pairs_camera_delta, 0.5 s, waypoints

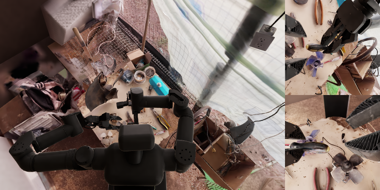R -48 203 1237, 3 85 53, -19 -51 84, 19. L -154 199 1183, 75 17 63, 12 91 -39, 47. Camera 1354, 1 -40 -91

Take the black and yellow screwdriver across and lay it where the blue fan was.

R: position x=-12 y=+0 z=-4 rotation rx=-0.9 ry=+0.3 rz=+0.5 grip=-19 | L: rotation rx=-0.1 ry=+0.0 rz=+0.0 grip=-1
